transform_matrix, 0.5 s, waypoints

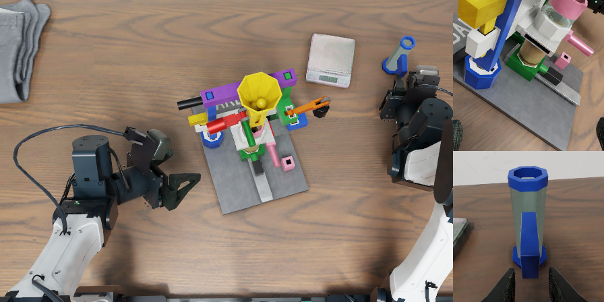R 481 -350 62, 96 -10 -28, -10 -99 0, 24. L 270 124 118, 44 -77 -46, -66 -63 41, 90. Camera 22 38 925, 33 0 -95, 0 -100 0
right matrix: 0.276 -0.100 0.956 0.481 -0.031 -0.995 -0.096 -0.350 0.961 -0.003 -0.278 0.062; gripper: 0.024
left matrix: 0.607 -0.661 0.440 0.270 -0.122 -0.625 -0.771 0.124 0.785 0.414 -0.460 0.118; gripper: 0.090

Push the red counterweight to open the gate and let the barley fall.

right matrix: 0.252 -0.093 0.963 0.477 -0.020 -0.996 -0.091 -0.348 0.967 0.004 -0.253 0.077; gripper: 0.025
left matrix: 0.607 -0.662 0.439 0.270 -0.121 -0.624 -0.772 0.124 0.786 0.415 -0.459 0.118; gripper: 0.091
